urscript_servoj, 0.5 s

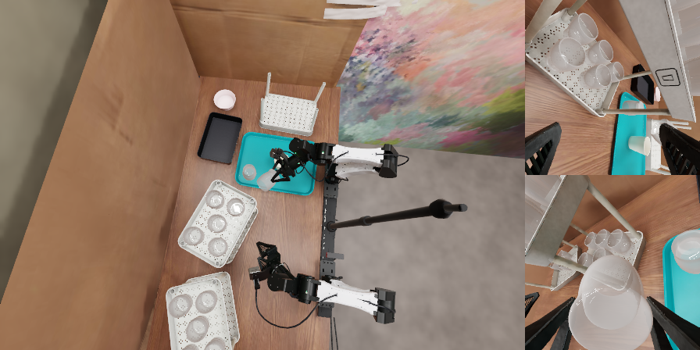R joints -4 53 37 -21 -34 28, 298 -178 225, 73 50 -47, 9 -75 -65, 60. L joints -5 60 43 -18 28 -47, 319 145 232, 68 -53 -51, 11 -61 78, 90. Camera 314 125 1310, 3 -27 -96, -99 -11 0
servoj([-0.0731, 0.9181, 0.6490, -0.3638, -0.5896, 0.4805]) # right
rq_move(85) # right
servoj([-0.0801, 1.0533, 0.7570, -0.3165, 0.4866, -0.8126]) # left
rq_move(1) # left

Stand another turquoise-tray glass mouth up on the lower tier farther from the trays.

servoj([0.0580, 0.8132, 0.5194, -0.1624, -0.6359, 0.6910]) # right
rq_move(138) # right
servoj([-0.2027, 0.9555, 0.8597, -0.4629, 0.5006, -1.0561]) # left
